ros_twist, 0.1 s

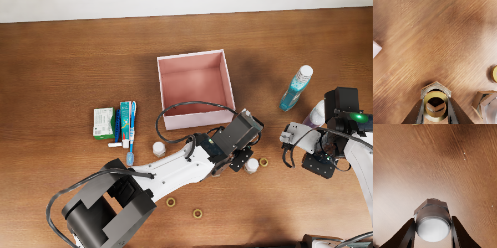R 225 -279 104, 1 -1 -100, 87 -49 1, 30. L 288 -110 53, 36 -36 -86, -71 -70 0, 20. Camera 18 17 894, 37 0 -93, -4 -100 -2

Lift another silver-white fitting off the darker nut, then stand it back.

right_twist: {linear: {x: 0.000, y: 0.000, z: 0.000}, angular: {x: 0.00, y: 0.00, z: 0.00}}
right_gripper: {position: 0.019}
left_twist: {linear: {x: 0.003, y: 0.001, z: -0.002}, angular: {x: 0.00, y: 0.00, z: 0.00}}
left_gripper: {position: 0.009}
